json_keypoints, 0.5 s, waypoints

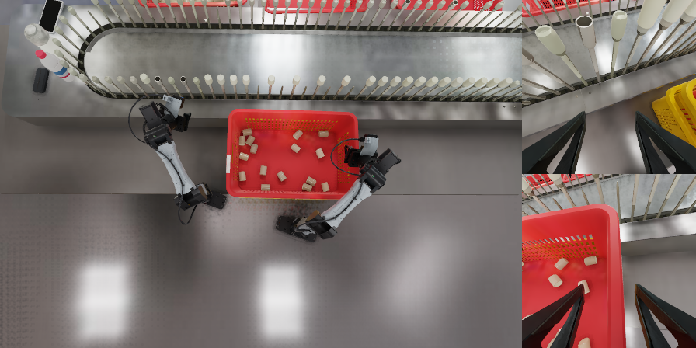R 379 -307 319, 60 35 -72, 33 -93 -18, 67. L 282 397 316, 68 -3 -73, 0 -100 3, 67. Camera -1 -17 1532, 13 2 -99, 33 -94 2
{"right": {"points": [306.5, -349.3, 405.2, 364.3, -266.2, 327.3, 393.1, -347.2, 311.4]}, "left": {"points": [200.5, 400.4, 404.2, 282.3, 353.7, 317.9, 282.5, 440.9, 315.0]}}

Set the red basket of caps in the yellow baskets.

{"right": {"points": [245.7, -386.3, 435.2, 318.5, -302.1, 372.6, 346.6, -383.8, 356.9]}, "left": {"points": [200.3, 399.9, 403.6, 282.2, 353.0, 317.4, 282.3, 440.6, 314.4]}}
